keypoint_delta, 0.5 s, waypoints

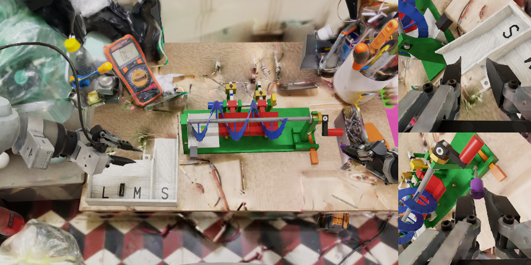R 312 686 294, -31 76 57, 58 63 -52, 12. L -147 715 293, 70 70 11, -45 56 -69, 26. Camera 844, -1 90 44, 100 1 0

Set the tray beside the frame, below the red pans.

R502475537491510481466495485 L485527473500497477481524489
